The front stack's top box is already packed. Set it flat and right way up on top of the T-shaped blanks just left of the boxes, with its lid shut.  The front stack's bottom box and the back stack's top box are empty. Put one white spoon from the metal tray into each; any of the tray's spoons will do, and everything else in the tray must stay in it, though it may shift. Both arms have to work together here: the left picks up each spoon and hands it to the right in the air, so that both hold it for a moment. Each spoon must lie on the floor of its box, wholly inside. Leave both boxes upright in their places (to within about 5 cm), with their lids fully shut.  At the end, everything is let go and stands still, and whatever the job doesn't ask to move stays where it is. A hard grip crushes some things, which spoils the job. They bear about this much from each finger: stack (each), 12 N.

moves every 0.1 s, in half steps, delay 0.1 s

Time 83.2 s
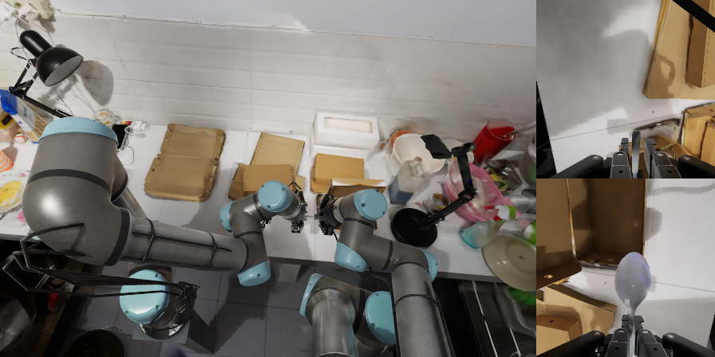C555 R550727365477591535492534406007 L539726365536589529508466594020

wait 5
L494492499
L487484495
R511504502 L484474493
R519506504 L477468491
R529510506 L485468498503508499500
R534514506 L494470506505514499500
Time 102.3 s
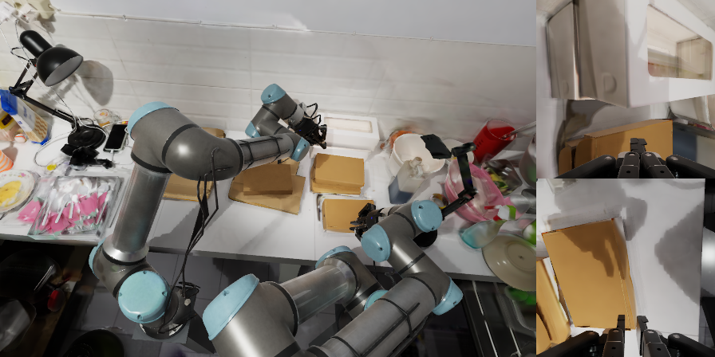C555 R579728358474590534474527407016 L565722439568572491572431491001

R481496544492532514500
R481496544491532515500
R481496544491532515500
R482496543491530515500
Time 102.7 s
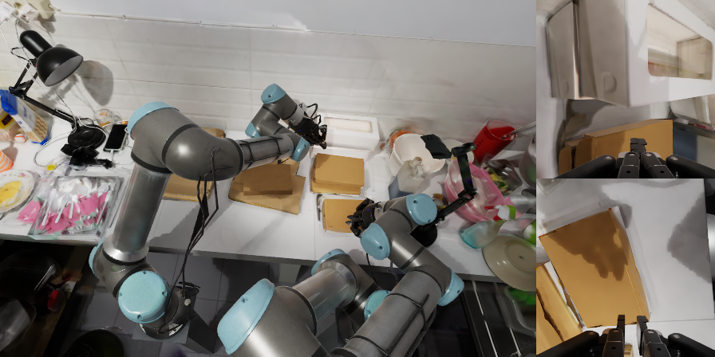C555 R576728364473590535459522411016 L565722439568572491572431491001

R482496543491530515500
R480496542491530515500
R479496543494532515500
R479496543494532515500
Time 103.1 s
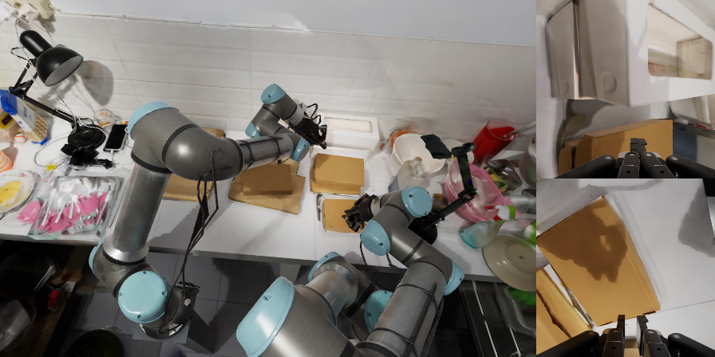C555 R574728368472589535448516416016 L565722439568572491572431491001

R481496544494532515500
R481496544491532515500
R481496544491530515500
R481496544491530515500
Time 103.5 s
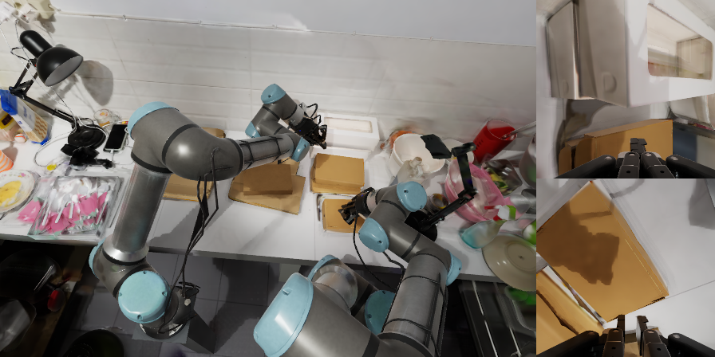C555 R572727373471589536437510423016 L565722439568572491572431491001

R481496544491530515500
R481496544493532516500
R481496544494532515500
R481496544494532515500
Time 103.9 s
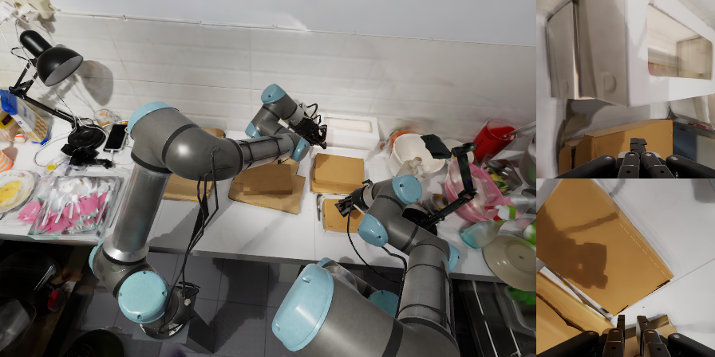C555 R569727379470588536426502433016 L565722439568572491572431491001

R481498544492532514500
R481498544491530515500
R481498544491530515494
R481496544491530515494
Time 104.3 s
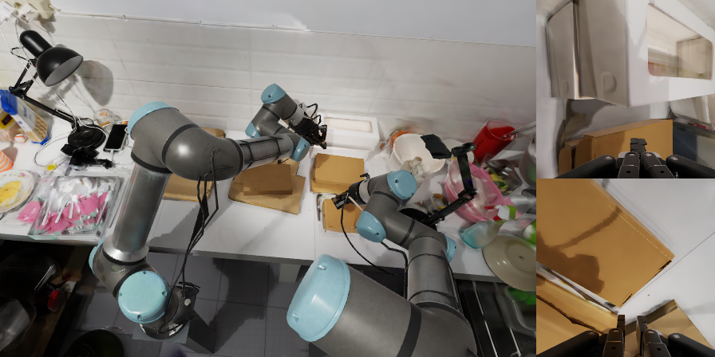C555 R567727383469587537419496442016 L565722439568572491572431491001

R481496544491530515493
R481496544491532515490
R481496544494532515500
R481496544494532515500
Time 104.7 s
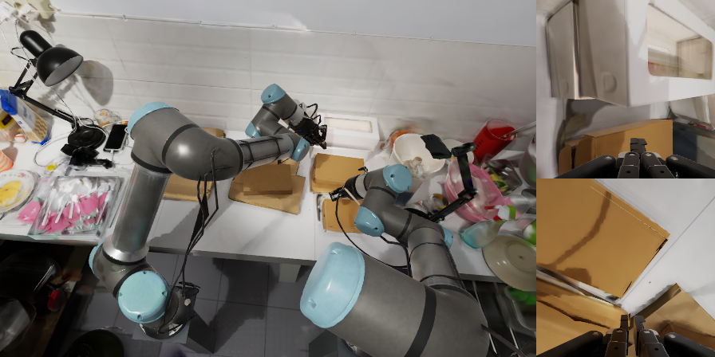C555 R565726389468587538412487455009 L565722439568572491572431491001

R482496543494532515500
R482496543492530514500
R485498533493524512500
R486498531494522510500
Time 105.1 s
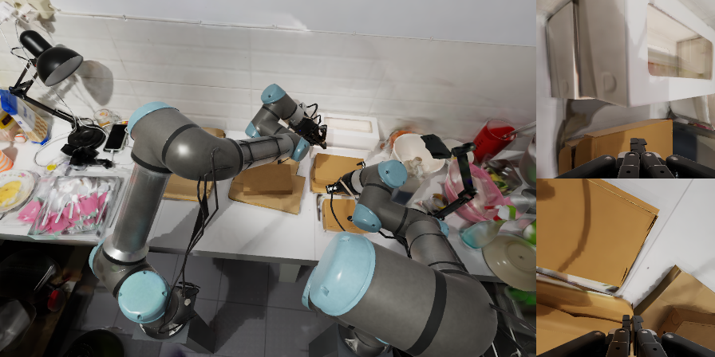C555 R563726393468586540408482466006 L565722439568572491572431491001

R487498530494520510494
R488498528495518509494
R488498528495518509494
R489498526495518509494
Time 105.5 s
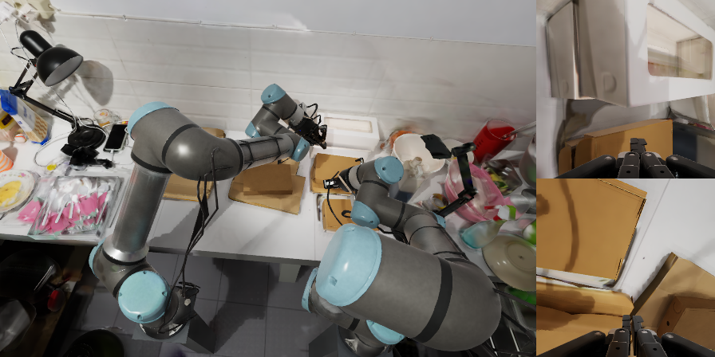C555 R561726397468586540406477474003 L565722439568572491572431491001

R490498524495516509500
R491498523496516507500
R493498516497512505500
R493498516497510505500
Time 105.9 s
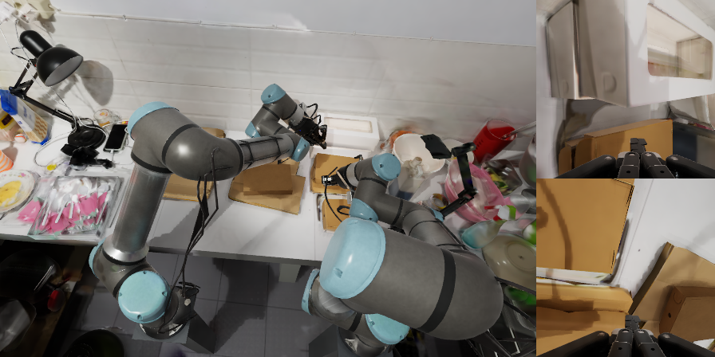C555 R560726400468586541405473482000 L565722439568572491572431491001

R494498515497510505500
R494498515499510506500
R494498515499510506500
R495498513500508504500
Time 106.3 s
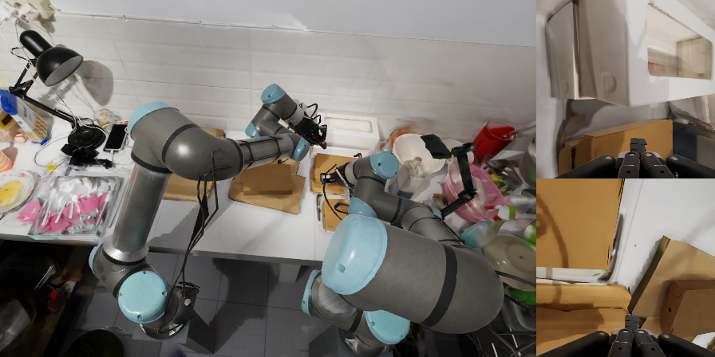C555 R559726401468585541405471486000 L565722439568572491572431491001

R495498513498508503500
R495498513498508503500
R497500510498506503500
R497500510499506502500
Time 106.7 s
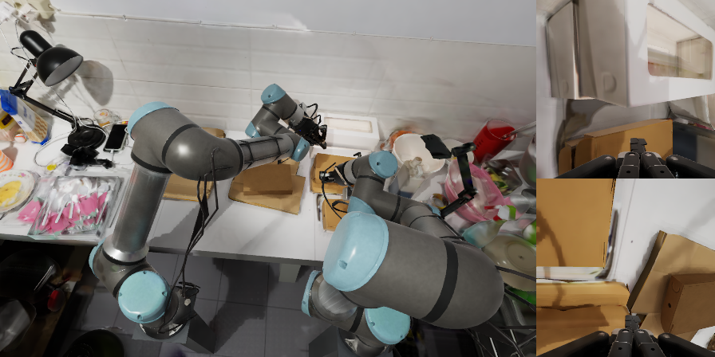C555 R559725402468585541405469490000 L565722439568572491572431491001

R498500508
R497500510499504502500
R497498510499504502500
R497498510498506503500
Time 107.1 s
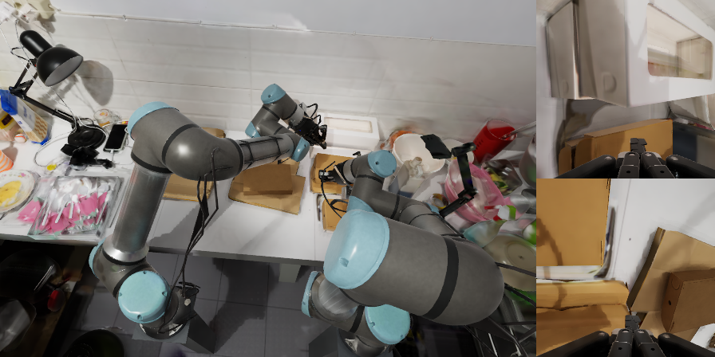C555 R558726403468585542405468492000 L565722439568572491572431491001

R497498510498506503500
R497498510498506503500
R497500510498506503500
R497500510499506502500
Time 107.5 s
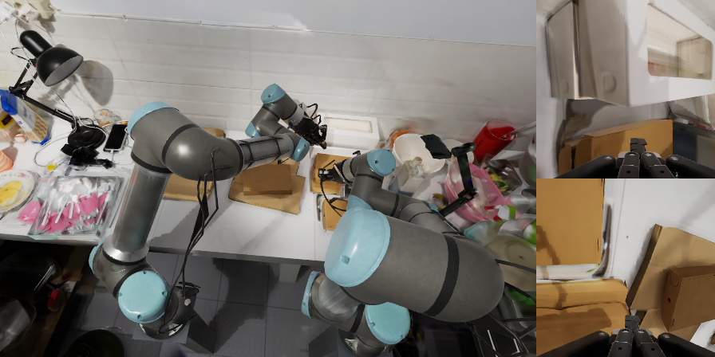C555 R558725404468585542406467495000 L565722439568572491572431491001

R498500508
R499500506
R500498504
R500498504
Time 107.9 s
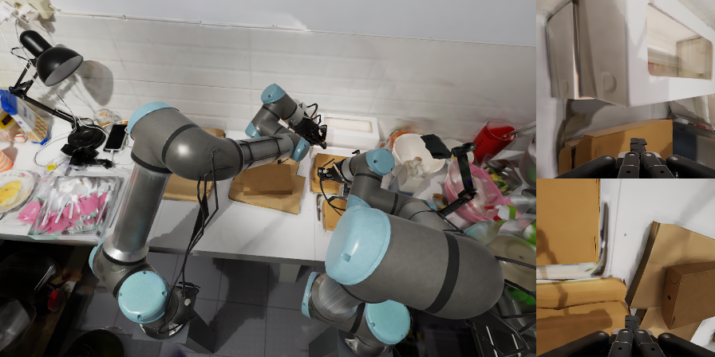C555 R558725405468585542406466497000 L565722439568572491572431491001

hold
hold
hold
hold
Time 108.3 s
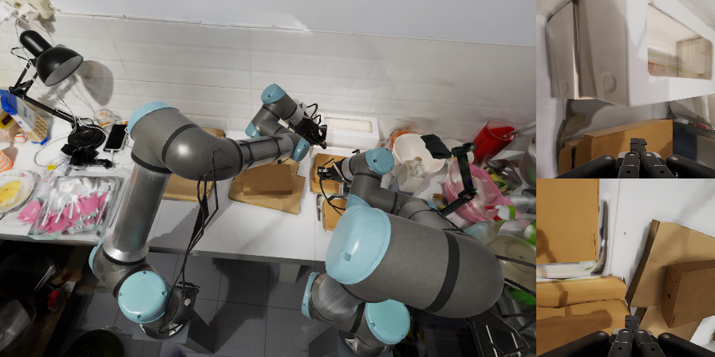C555 R557725406468585542406467497000 L565722439568572491572431491001

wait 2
R500510500 L500508504
R500520500 L498516508
R500528500 L497524512
R498536499 L497534517
R498538499 L497536517
R498540499 L497536517
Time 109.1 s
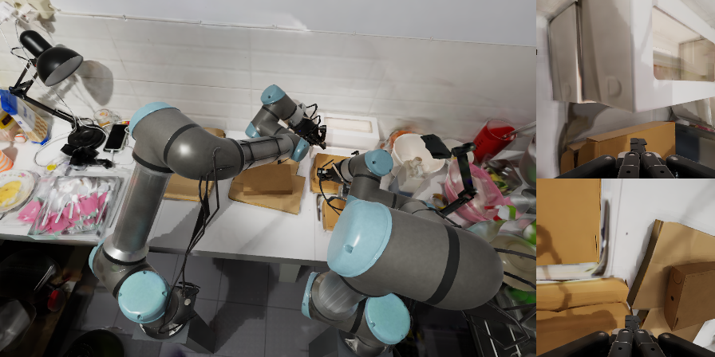C555 R558728406468585542406467497000 L564724440569572491572431490001

R498532499 L497530512
R500530500 L497528512
R500528500 L497528512
R500528500 L498526511
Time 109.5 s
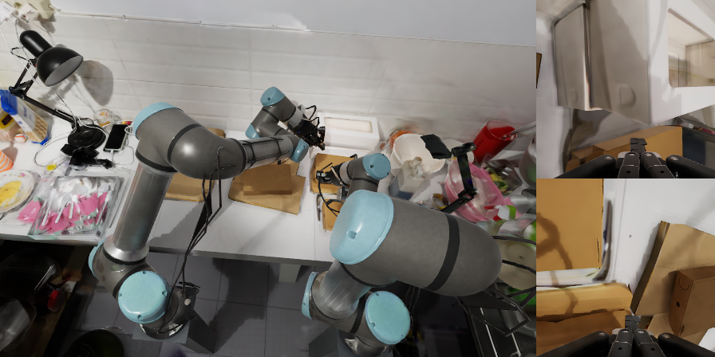C555 R557732406468585542406467497000 L564727442569572491572431490001

R500526500 L498526511
R500526500 L499524509
R500524500 L498524508
R500522500 L499522506
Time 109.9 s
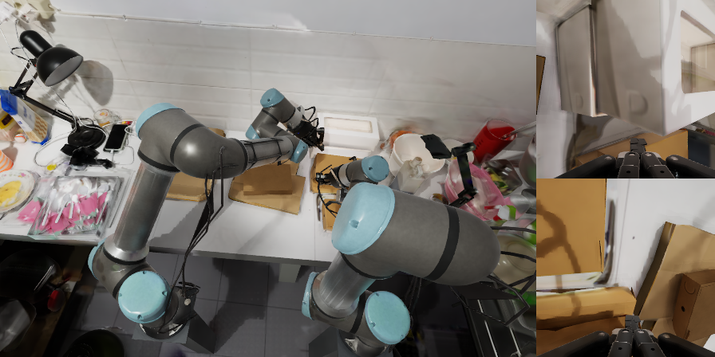C555 R558735406468585542406467497000 L564730443569572491572431490001

R500516500 L500518504
R500516500 L498516503
R499514502 L499516502
R499514502 L499516502
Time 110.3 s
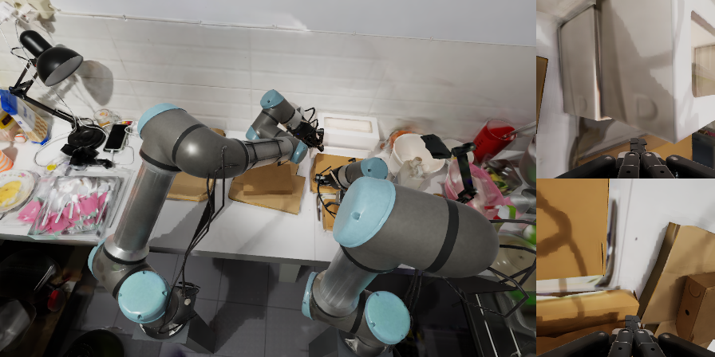C555 R558737406468585542406467497000 L564732444569572491572431490001

R499514502 L499516502
R500514500 L500516500
R498512499 L500516500
R498512499 L498514499
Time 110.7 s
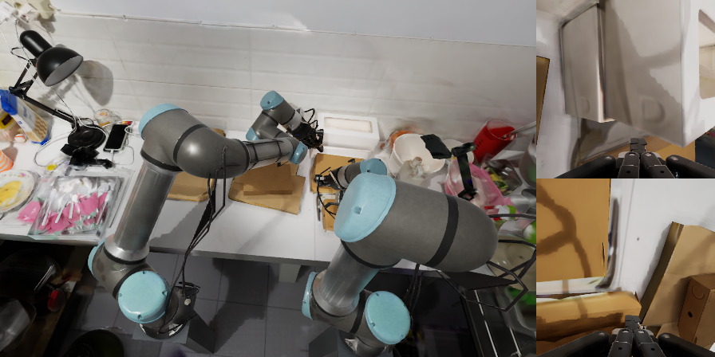C555 R558738407468585542406467497000 L564733444569572491572431490001

R498508499 L498512499
R500506500 L498512499
R501504503 L498512496
R500502504 L498514496
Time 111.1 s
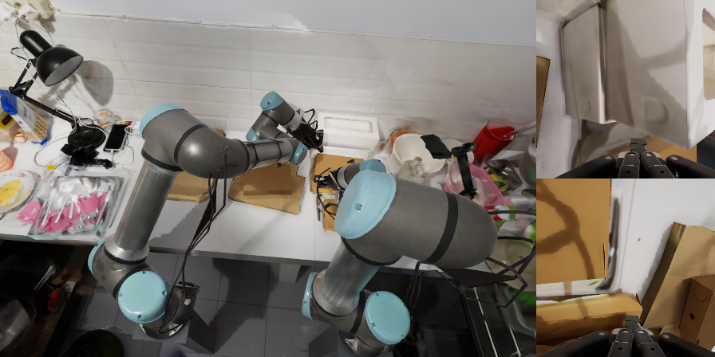C555 R558740407468585542406467497000 L564734444569572491572431490001

R501502505 L498514496
R500500507 L499514495
R502500508 L499514495
R502500508 L499512495
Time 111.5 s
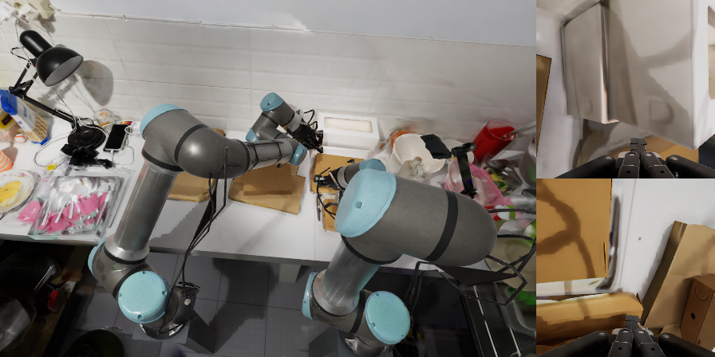C555 R558740407468585542406467497000 L564734444569572491572431490001

R502500508 L499512495
R500500507 L499512495
R501500505 L499512495
R500500504 L499510495
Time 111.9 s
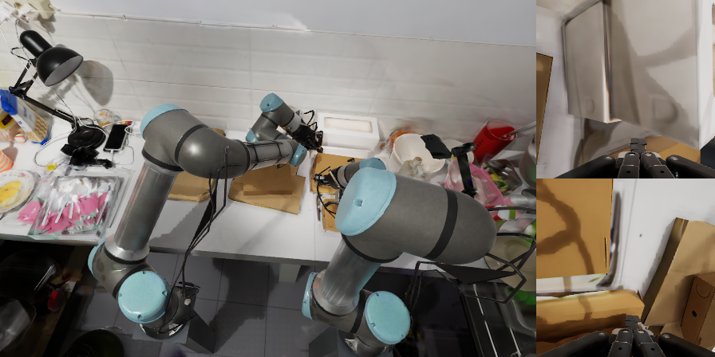C555 R558740408468585542406467497000 L564735443569572492571431490001

L499510495
L499510495
L499510495
L500510496
L500510496
L500510496
L500510496
L500510496
L500508496
L500508496
L500508496
R500496500 L500506496
R501496498 L500504496
R500494496 L500504493
R500494493 L500504488
R498494487 L499504483
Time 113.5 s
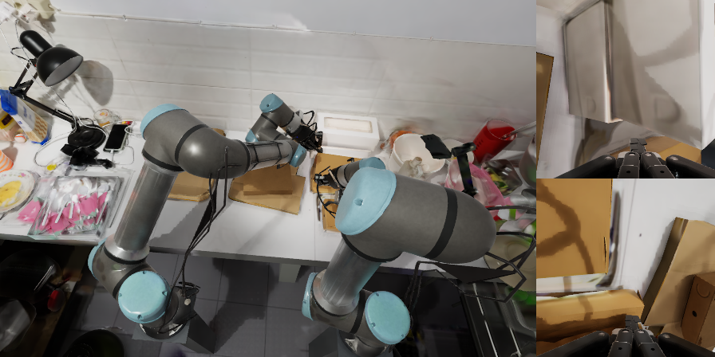C555 R558740408468585542406467497000 L564735443569572492572431490001

R497496482 L497504477
R497498477 L497502473
R496498475 L497502470
R496498475 L498502468
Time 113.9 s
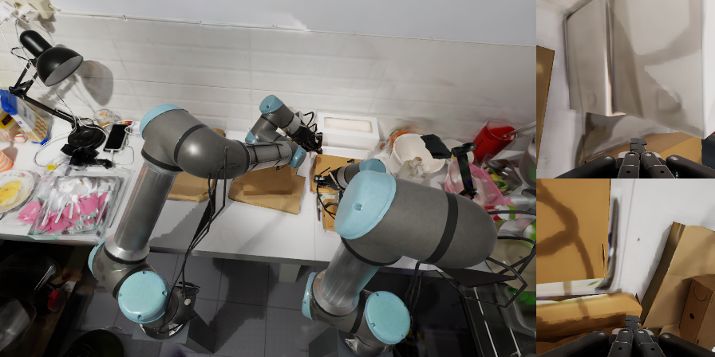C555 R557739407468585542406467497000 L563735442569572491572431490001

R497498473 L498502468
R498500480 L498504476
R499502486 L500506481
R499496490 L500506488
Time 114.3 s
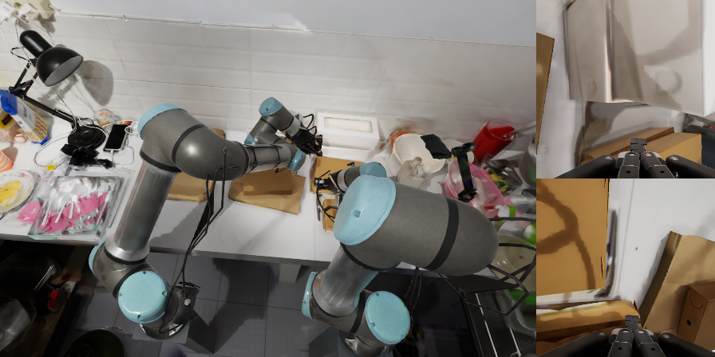C555 R557739404468585542406467497000 L563735438569572491572431490001

R499490495 L500506493
R500478496 L500506493
R500470496 L500504496
R500472496 L500504496
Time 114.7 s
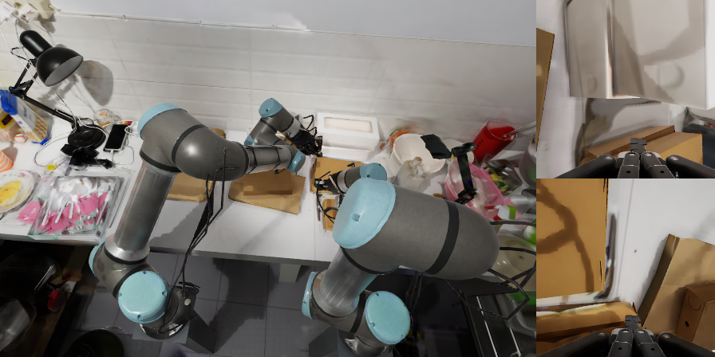C555 R557739403468585542406467497000 L563736438569572491572431490001

R501470498 L500502496
R500470500
R500470500
R501470503
